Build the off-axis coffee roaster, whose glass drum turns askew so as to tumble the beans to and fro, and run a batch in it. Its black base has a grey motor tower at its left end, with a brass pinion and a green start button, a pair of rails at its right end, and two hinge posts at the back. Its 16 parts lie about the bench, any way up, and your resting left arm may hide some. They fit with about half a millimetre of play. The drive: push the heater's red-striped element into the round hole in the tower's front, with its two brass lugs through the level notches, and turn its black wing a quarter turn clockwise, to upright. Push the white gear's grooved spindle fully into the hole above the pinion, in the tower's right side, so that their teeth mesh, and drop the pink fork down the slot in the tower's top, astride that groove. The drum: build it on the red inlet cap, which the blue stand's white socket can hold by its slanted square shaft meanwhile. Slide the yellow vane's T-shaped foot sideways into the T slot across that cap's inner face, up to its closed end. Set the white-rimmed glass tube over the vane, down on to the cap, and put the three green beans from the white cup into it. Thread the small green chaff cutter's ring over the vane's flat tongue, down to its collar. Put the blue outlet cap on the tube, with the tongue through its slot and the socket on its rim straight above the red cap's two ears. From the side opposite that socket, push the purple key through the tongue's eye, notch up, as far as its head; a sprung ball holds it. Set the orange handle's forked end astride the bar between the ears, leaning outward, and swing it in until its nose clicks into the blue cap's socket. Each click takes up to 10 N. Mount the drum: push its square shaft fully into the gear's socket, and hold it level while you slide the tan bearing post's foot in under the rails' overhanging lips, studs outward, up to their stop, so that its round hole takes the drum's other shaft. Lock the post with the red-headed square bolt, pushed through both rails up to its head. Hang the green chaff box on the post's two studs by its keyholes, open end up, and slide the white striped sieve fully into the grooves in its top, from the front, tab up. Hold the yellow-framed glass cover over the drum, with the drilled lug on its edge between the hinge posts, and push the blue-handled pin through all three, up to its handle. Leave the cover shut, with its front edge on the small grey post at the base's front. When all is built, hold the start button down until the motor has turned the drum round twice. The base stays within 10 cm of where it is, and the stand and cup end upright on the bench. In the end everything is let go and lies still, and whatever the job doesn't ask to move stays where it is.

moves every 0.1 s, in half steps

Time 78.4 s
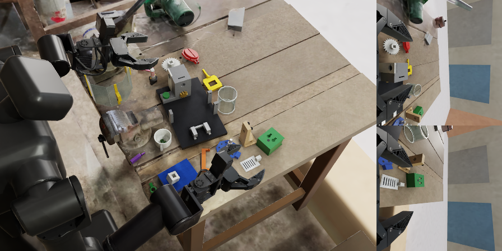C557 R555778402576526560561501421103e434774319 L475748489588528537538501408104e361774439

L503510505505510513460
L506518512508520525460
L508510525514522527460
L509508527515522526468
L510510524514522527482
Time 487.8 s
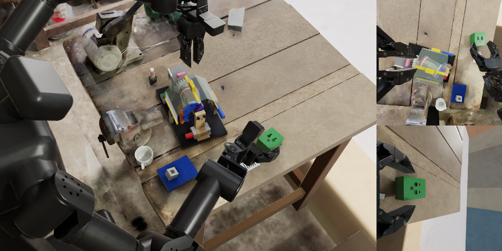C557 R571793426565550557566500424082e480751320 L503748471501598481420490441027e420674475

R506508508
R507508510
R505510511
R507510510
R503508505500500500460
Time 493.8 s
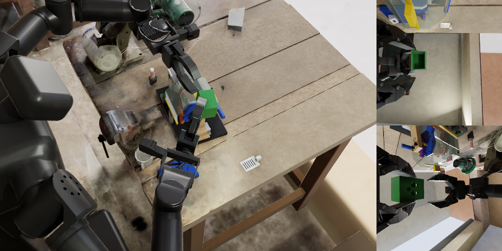C557 R510743429530493595509401490060e480729283 L507739439554513417508401490073e398716493

R488482513500498496490
R488482511502496495490
R493486508
R498488505
R501488502
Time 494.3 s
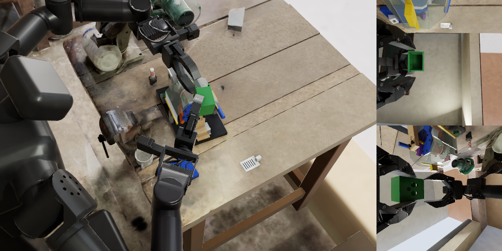C557 R508742430529493596508401490060e480729284 L507739439555513417508401490073e398716493

R501488502
R501488502
R501490502
R501490502
R501490502
R501490502
R501490502
R501490502
R501492502
R500494500
R500496500
R500496500
R500496500
R500496500
R500496500
R500496500
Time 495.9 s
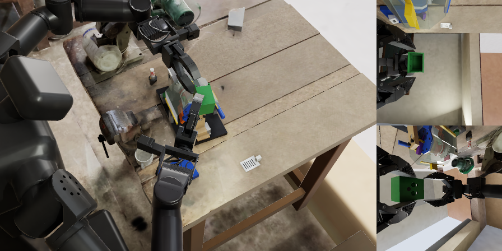C557 R508741430528492596507401490060e480729284 L507739439554513417508401490073e398716493

hold
hold
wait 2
L512504483
L522506469
L518506464500500500500
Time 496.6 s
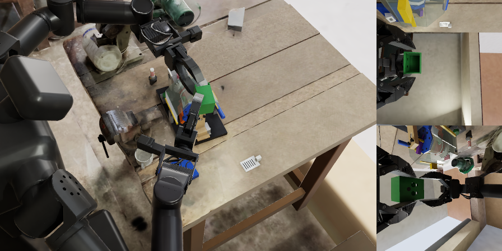C557 R508740430528492596507401490060e480729284 L510740436555513418508401489073e399716492

L514506470
L511506477
L511504477
L510504479
L506504486
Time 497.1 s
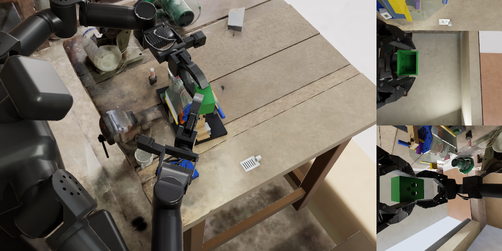C557 R508740430528492596507401490060e480729284 L513740431555513418508401489073e401717491

L505504488
L507504487
L508504485
L506504486
L504502489500500500460
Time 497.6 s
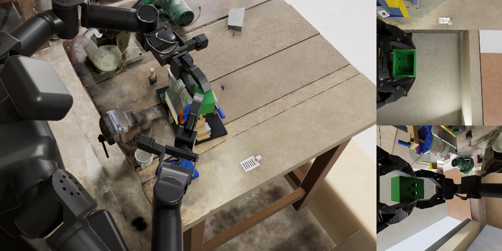C557 R508740430528492596507401490060e480729284 L515741429555513418508401489073e403718490

L500502496500500500460e501512497
L499502498500500500460e501510497
L499502498499500498460
L499502498500502500460
L499502498500502500460
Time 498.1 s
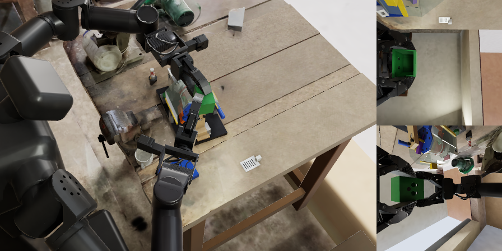C557 R508740430528492596507401490060e480729284 L515741428556513418507401489060e403719490

hold
hold
hold
hold
R500500500500500500514
R500500500500500500513
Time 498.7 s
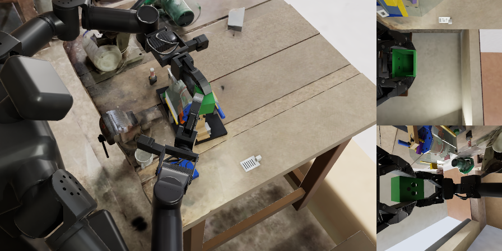C557 R508740430528492596507401490064e480729284 L515741428555513418507401489060e403719490

R500500500500500500512
R500500500500500500505
hold
hold
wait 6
R496502488
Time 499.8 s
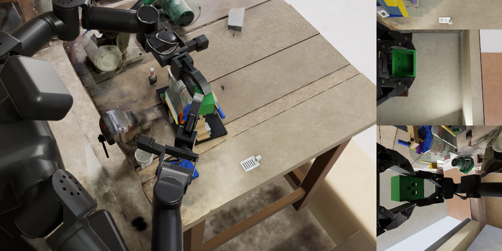C557 R508740430528492595507401489072e480729283 L515741428555513418507401489060e403719490

R492504475
R490514458498502501500
R489522447497502504500
R500544451493504508500
R509562460492506511500
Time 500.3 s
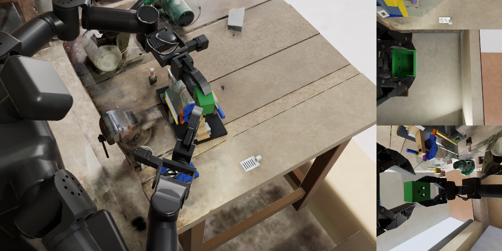C557 R508745420531494595509401491072e477723277 L515741428555513418507401489060e403719490

R509558469493504513500
R515564472491506513500
R520568474493508513500
R518568478493506513500
R517568480491506513500
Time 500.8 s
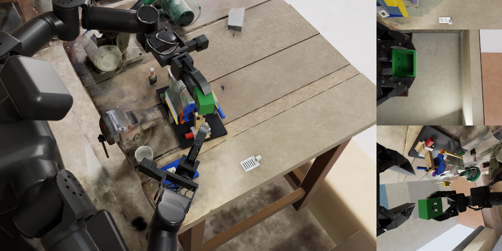C557 R512759414537503593520402496072e475723275 L515741428555513418507401489060e403719490

R520570478491506513500
R519566479493506513500
R519566479493508513500
R519570479491508513500
R517566480491506513500
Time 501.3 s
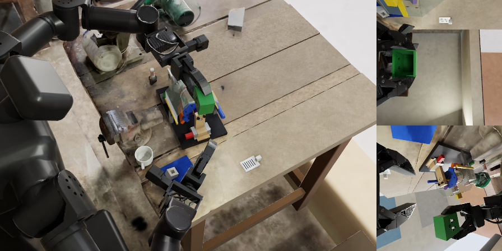C557 R518775409542513590530405500072e475726276 L515741428555513418507401489060e404719489

R508538489495502507500 L499508498511510495490
R498516496 L500516496523520488490
R496506500 L506510495528522484490
R496506500 L508506494527522482490
R496506500 L506508495528524484490
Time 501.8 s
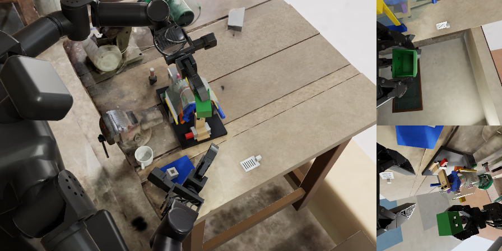C557 R519778408542515589532405501072e475726276 L514747427542525413493405469060e413713484

R496506500 L507508492528524484490
R496506497 L507506492528524484490
R497504499 L503510492529524486490
L503512492529524486490
L504512494528524484490
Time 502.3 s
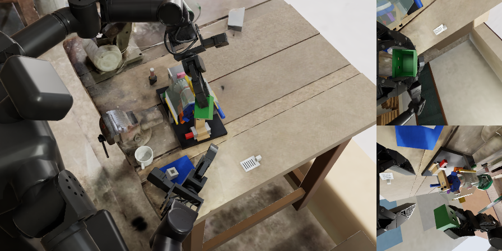C557 R519778408542515590532405501072e475726276 L515751426528542414471418451060e423704477

L504514494528524484490
L501516493529524486490
L500520491530526485490
L501520493530526485490
L501524493529524486490
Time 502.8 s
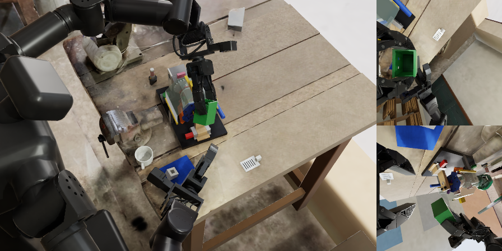C557 R519778408542515590532405501072e475726276 L516757425517561422449438440060e428699473

L502526495529524486490
L500530496529526486490
L499530494529526486490e507500492
L499532494527524486490e504504494
L498532487524524486490
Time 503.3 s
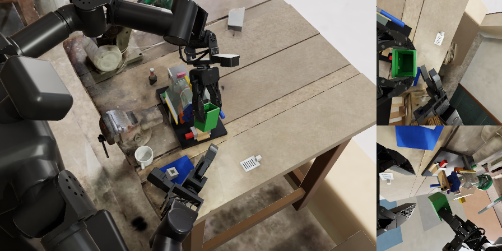C557 R519778408542516590532405502072e475726276 L516765424511577437429462441060e430697470

L496536493527526486490
L498534496529526486490
L500532496529524486490
L500532496529524486490
L501530497527524486490
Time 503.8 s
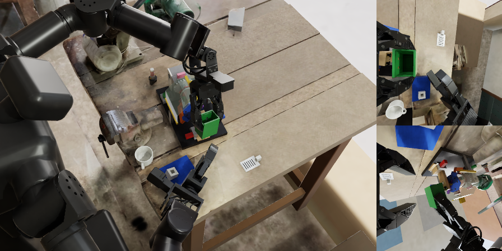C557 R519778408542516590532405502072e475726276 L517774424510589456414486452060e431696469

L499528498525522487490
L497520499518516491490
L495510507509508495490e495508507
L496504515507504496490e493510513
L493506513504504498490
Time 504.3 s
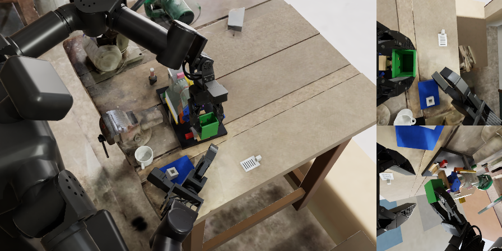C557 R519778408542516590532405502072e475726276 L516777425512593466408497460060e430696469

L492508511504504498490
L493508517504504498490
L494508519504504498490
L495504512
L498500505
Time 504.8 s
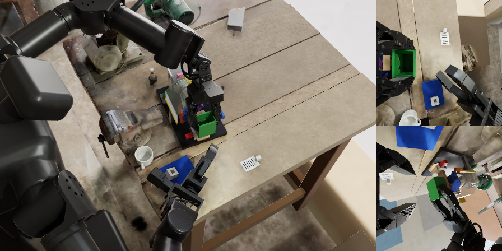C557 R519778408542516590532405502072e475726276 L515779427512594467407499463060e429696471

hold
L500498504
L500500504
L500500504
L500500504
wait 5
L500498504
L501498506500498500490
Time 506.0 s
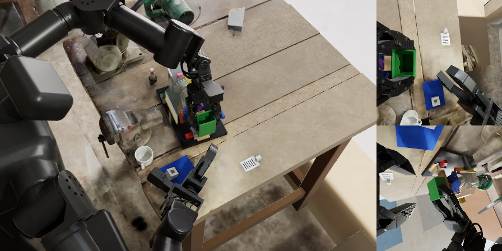C557 R519778408542516590532405502072e475726276 L515779428513594467407499462060e429696471

L500498504
L499500503
hold
L498500501
hold
L498498501
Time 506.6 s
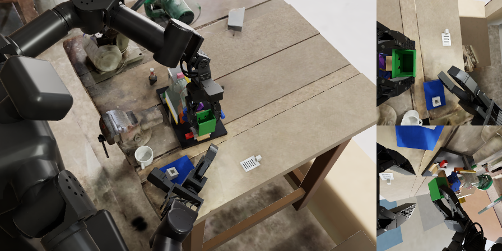C557 R519778408542516590532405502072e475726276 L515779429513594468408499462060e428696472

hold
L501498502
L499500503
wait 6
L502500499
hold
L501500502
hold
L498500501
hold
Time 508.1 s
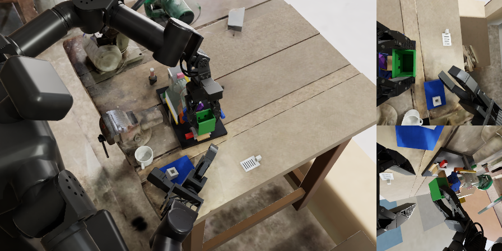C557 R519778408542516590532405502072e475726276 L514779429513594467408499462060e428696472

L499498503
L501500502
hold
L501500502
L499500503
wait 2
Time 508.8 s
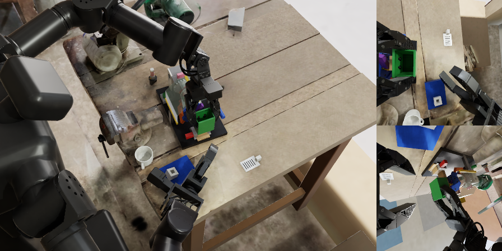C557 R519778408542516590532405502072e475726276 L514779430513594467408499462060e427696473

hold
hold
L499500503
L498500505
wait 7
L501502502
L500502500
hold
L498504501
L499504503
L501504502
L501506502
L501508502
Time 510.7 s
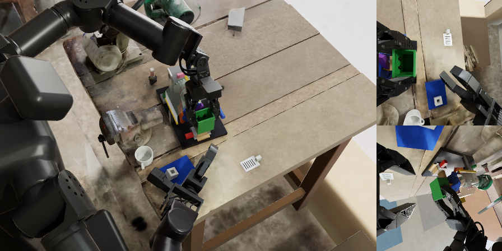C557 R519778408542516590532405502072e475726276 L514779431513594467407499462060e427696473

L500508500
L498508501
L498508501e497510504
L498506501
L498506501
L498506501
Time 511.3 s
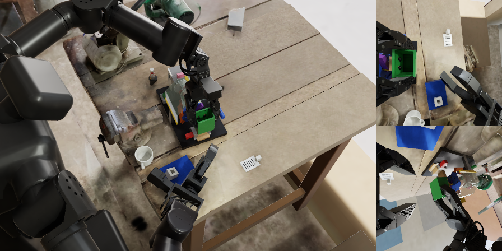C557 R519778408542516590532405502072e475726276 L514779431513594467407500462060e427697473

L498506501
L498506501
L498506501
L498504501
L498504501
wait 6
L500502500
L501506502499500498490
L501508502
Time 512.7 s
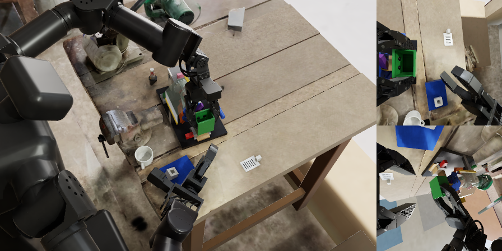C557 R519778408542516590532405502072e475726276 L514780431513593467408500462060e427698473

L501508502
L501504502
hold
hold
hold
L501500502500500500517
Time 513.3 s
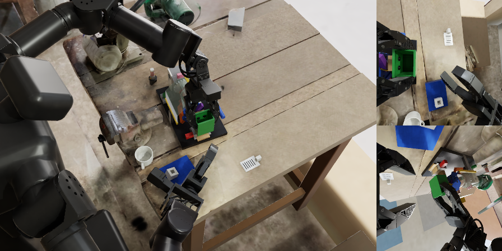C557 R519778408542516590532405502072e475726276 L514781431513593467407500462060e427698473

L500500500500500500517
L500500500500500500515
L500496487497502499506
L499496485
L499494485
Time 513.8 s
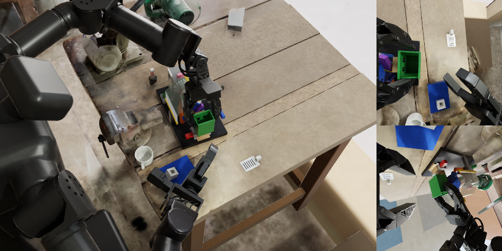C557 R519778408542516590532405502072e475726276 L514782433514594468408500461076e427699474

L501494484
L501494484
L500494482
L500494482
L500494482
L500494482
L500494482
L500494482
L500494487
L500496491
L500498496
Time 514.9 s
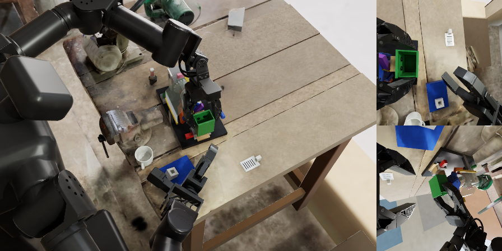C557 R519778408542516590532405502072e475727276 L514781432513593467408500462076e427698474

L500498496
L500498496
L501498497
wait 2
R511506499506510512461 L499484503
R522510500514520522461 L497468508
R524510503514522524470 L505442513498494496500
R526510503514522527488 L511428517496490496500
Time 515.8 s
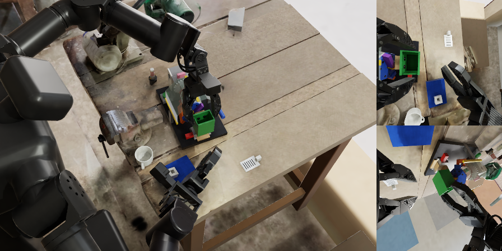C557 R522780407550516585544411491037e474729277 L513776432514593466408499460076e426696475

R528508502515522526500 L532440506490480494500
R526508503514522524500 L549462495487470491500
R528510502513522525500 L552484487485466492500
R526508503515522526500 L547496483483466493500
R528506502515522526500 L549504482483468493500e511546490
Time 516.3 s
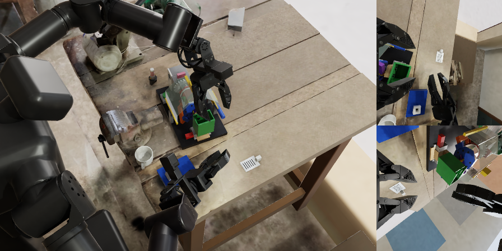C557 R529783407562519576560426469034e474735281 L524767432530587462421500438076e426697474

R528510502514522524500 L549508482483468493500e512550487
R530508501514522524500 L547526478481468494500
R528510502515522526500 L546540479481468494500
R530506501514522524500 L523532488487480497500
R528508502514522524500 L503516492494496501500
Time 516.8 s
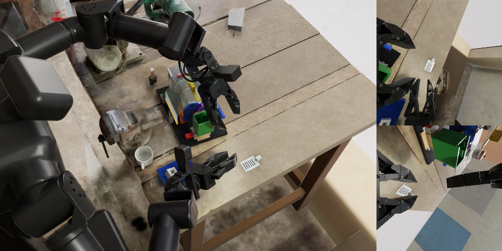C557 R537787407572527564567449446034e473741286 L535772428545580460440494420076e428709471

R530508501515524526500
R530508501515524526500
R530506503514522524500
R530508501513522525500
R530508501514524527500e489532528
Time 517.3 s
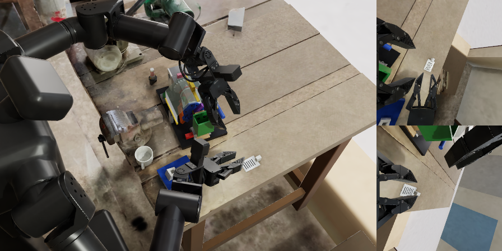C557 R543790407576538553564473428034e472747292 L536772428545580460440494421076e428709471

R530506503515524526500e489532530
R530508501517524525500
R533510499514524524500
R530510503509516518500
R526504507506508508500
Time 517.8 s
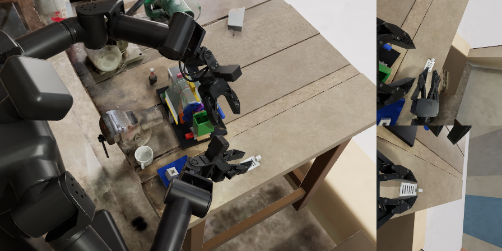C557 R550793407576548544553493416034e471753299 L536772428545580460440494421076e428709471

R522504507504506504500
R517504507504506504500
R517502507504504504500
R516502505503504505500
R516502505503504505500
